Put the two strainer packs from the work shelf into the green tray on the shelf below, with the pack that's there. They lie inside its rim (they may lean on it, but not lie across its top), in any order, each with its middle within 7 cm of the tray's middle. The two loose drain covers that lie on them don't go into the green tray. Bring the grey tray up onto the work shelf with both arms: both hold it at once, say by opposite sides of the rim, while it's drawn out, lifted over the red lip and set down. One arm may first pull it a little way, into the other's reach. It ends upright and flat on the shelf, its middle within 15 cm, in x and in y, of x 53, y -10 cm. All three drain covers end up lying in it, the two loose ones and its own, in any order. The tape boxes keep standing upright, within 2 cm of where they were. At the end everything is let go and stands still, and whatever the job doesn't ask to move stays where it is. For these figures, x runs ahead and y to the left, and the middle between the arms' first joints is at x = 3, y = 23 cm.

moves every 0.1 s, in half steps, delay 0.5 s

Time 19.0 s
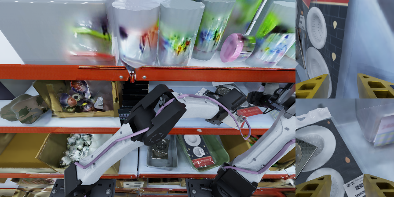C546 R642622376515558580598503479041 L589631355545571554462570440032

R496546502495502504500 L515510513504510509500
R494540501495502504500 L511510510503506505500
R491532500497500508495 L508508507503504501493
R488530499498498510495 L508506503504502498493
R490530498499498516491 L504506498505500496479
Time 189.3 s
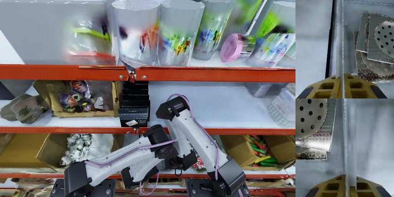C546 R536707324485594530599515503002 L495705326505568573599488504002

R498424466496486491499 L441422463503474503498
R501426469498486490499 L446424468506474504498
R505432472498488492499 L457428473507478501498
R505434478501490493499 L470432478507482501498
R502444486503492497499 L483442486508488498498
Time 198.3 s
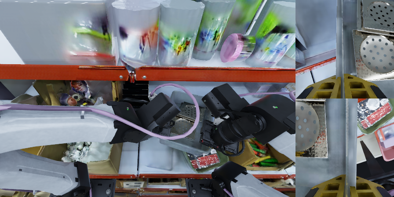C546 R553607305497596528593513465002 L517607324537572558592481465002

L501490502
L499492503
L499492503
L498492501
L498494501
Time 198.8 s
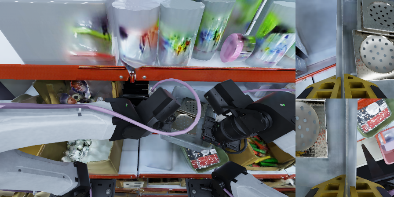C546 R554604307498595532592514464002 L518604326538569561591482463002

L498494501
L498494501
L498494501
L498494501
L498494501
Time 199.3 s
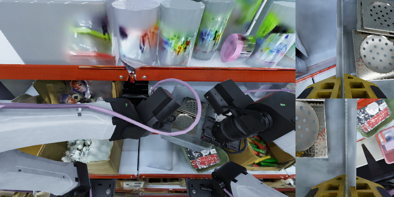C546 R554604307498595532592515463002 L518603327539569561591483462002

L498494501
L498494501
R491492533512486503499 L521476517510502489498
R478484563523474507499 L545460532516504477498
R494486588529474506499 L558460555522502477498
R506492600532476507499 L568468566522502477498
R517502600533482509499 L567478568522502481498
R519510595534486511499 L559484566521500484498
R514510584532486512499 L549486554520498486498
R512508578532488512499 L539484546518498487498
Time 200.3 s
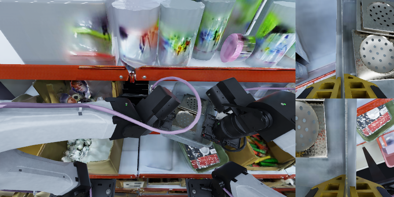C546 R555603311498593536592516464002 L519602330539565565591483462002

R506504570531488510499 L529482539519496489498
R503504565531488510499 L525484535517496490498
R503502560529488511499 L521484532515496489498
R503500558528490509499 L519484531513496490498
R501496559530490508499 L518484529513496490498
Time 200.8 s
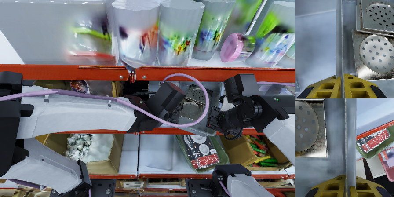C546 R563605322499589545592518466002 L527603341541557571590485460002

R502494561532490507499 L516484530514494487498
R503494560532488507499 L515484528514494487498
R504492562532488507499 L515484528514494487498
R502490563532488507499 L513484529512494488498
R502490563532488507499 L513486529511494486498
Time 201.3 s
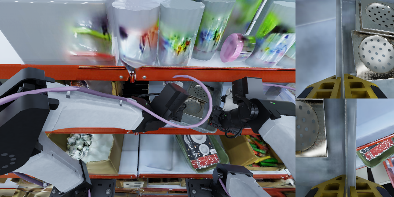C546 R566608327496586551592523468002 L530604345540553575591490459002

R504490562532490507499 L513486529511494486498
R503490560534490507499 L513486527511494486498
R503488560534490507499 L513486527511494486498
R506486561533490505499 L513486527511494486498
R507484563533488505499 L513486529510494484498
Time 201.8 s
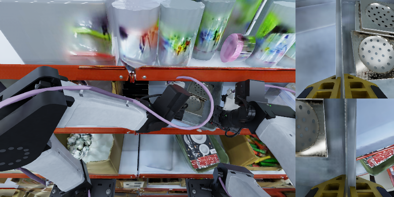C546 R568610331494583556592526471002 L532604349539548579591493459002

R506484561533490505499 L513486529510494484498
R506486561533490505499 L513488527509494485498
R505486559533490505499 L513490527509494485498
R508484560533490505499 L513490527509494485498
R508484560533490505499 L513490527509494485498
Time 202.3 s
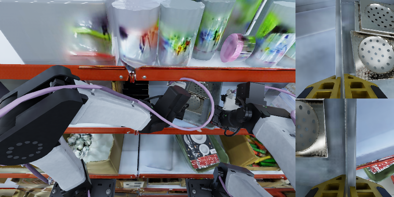C546 R569613335492580559592529473002 L533605351537545581592496460002

R508482560533490505499 L512492525509494485498
R507484558533490505499 L512494525507496486498
R507486558533490505499 L512498525506496484498
R509486558533490505499 L512500525504496485498
R508490556531492506499 L512506525502496486498
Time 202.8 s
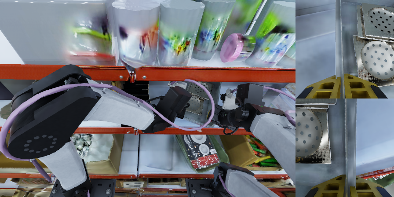C546 R571615339489578561592531476002 L534607354535543583592498462002

R510492555527492505499 L512510525499498487498
R510506546519494507499 L512522525492498488498
R511518539508496507499 L515534524488500488498
R511524528499500507499 L514544522479502488498
R510524522491502504499 L513546523474502486498
